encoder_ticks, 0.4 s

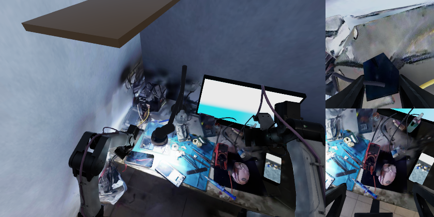R joints -13 74 90 -79 -6 -11, 272 -352 317, 47 0 -88, -1 -100 -1, 90. L joints -16 116 65 -32 -27 -74, 369 283 14, 23 40 -89, 87 -50 0, 45. Camera -95 20 879, 69 2 -72, 2 -100 -1
1901,2887,3074,1147,1977,1928,90,1866,3364,2784,1684,1745,1201,45

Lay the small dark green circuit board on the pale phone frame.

1901,2887,3074,1147,1977,1928,90,1824,3234,2831,1488,1753,1181,24
